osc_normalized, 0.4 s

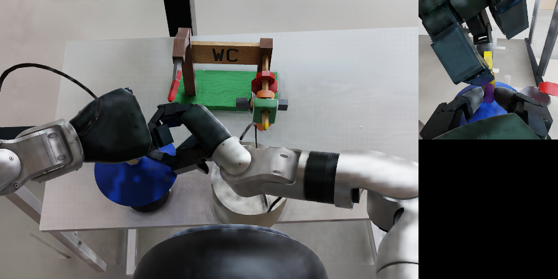R 289 114 156, -23 94 -26, 97 23 -1, 12, tips -13 77 129, -13 98 127, -50 44 61. L 280 139 186, 16 9 -98, 22 -97 -5, 37, tips 29 63 122, 32 108 128, 53 42 46. Camera -8 5 766, 46 3 -89, 1 -100 -3

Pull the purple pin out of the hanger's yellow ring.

[0.028, -0.111, -0.003, 0.000, 0.000, 0.000, 1.00, 0.000, 0.000, 0.000, 0.000, 0.000, 0.000, 0.000, 0.000, 0.000, 0.000, 0.000, 0.000, 0.000, 0.000, 0.000, 1.00, 0.000, 0.000, 0.000, 0.000, 0.000, 0.000, 0.000, 0.000, 0.000]
